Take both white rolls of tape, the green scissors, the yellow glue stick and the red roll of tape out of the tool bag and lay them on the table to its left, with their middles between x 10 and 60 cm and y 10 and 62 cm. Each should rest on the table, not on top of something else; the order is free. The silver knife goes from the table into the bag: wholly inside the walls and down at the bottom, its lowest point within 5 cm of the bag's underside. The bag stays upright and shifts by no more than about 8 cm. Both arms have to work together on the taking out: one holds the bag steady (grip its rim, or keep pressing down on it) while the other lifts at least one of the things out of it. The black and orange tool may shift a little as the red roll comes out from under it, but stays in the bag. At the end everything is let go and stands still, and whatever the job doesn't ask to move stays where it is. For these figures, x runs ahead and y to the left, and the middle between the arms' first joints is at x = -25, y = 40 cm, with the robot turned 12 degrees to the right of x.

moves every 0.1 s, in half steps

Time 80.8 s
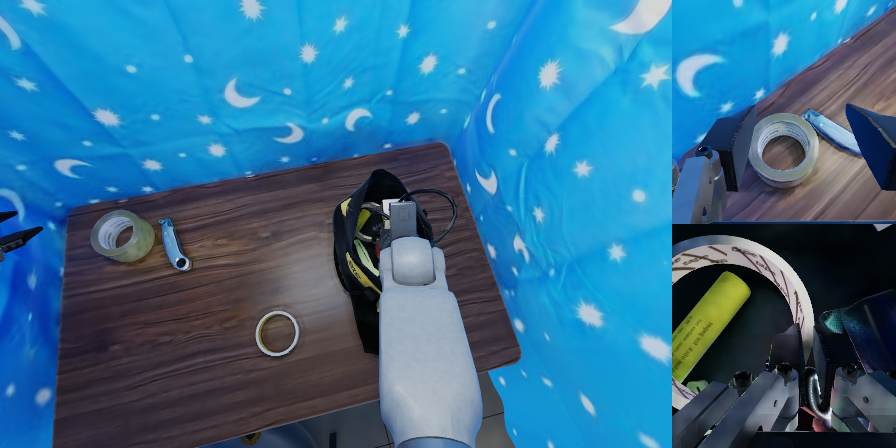C570 R534683316506584555600492501009e520569201 L371628298537562569588500452060e291590173

R508428456506506487492
R510426445504506491492
R515422440503506493492
R522412445504506499493
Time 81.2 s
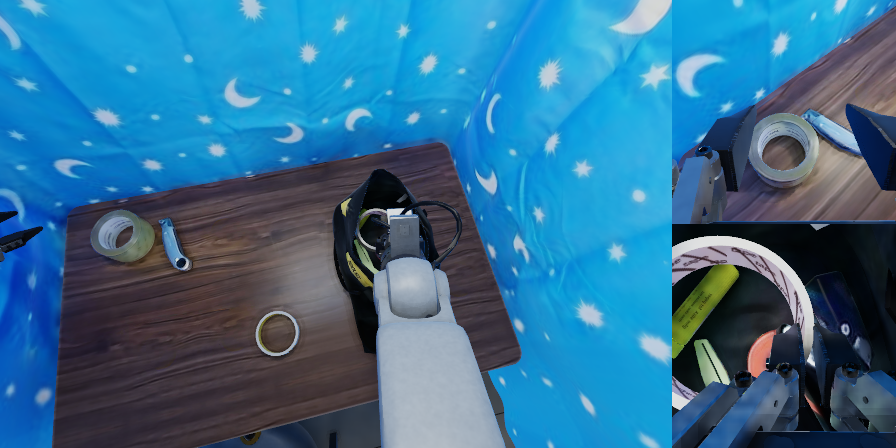C570 R536669305514582556599485497009e521556189 L371628298537562569588500452060e291590173

R517408450503504506492e533454414
R507406462503502507493e528462421
R489406474506502509493
R459416487505500503493
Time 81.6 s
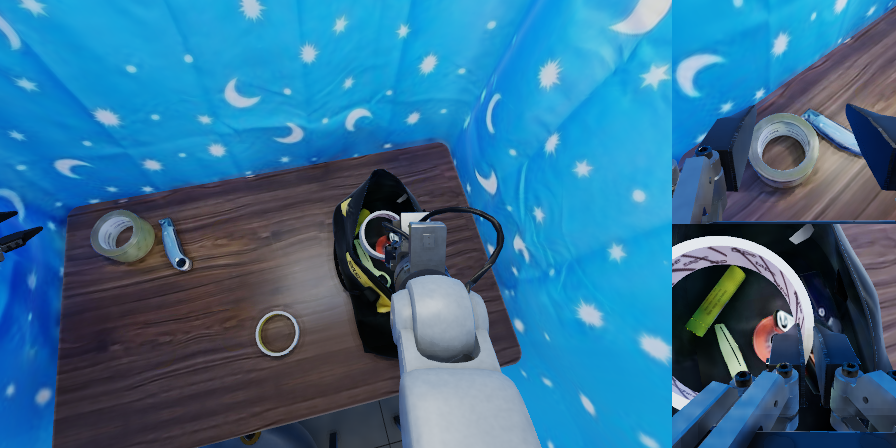C570 R536653297512582556599490495009e524547176 L371628298537562569588500452060e291590173

R440428495
R404444508501496494493
R387454517500494490493
R376476521500492490493
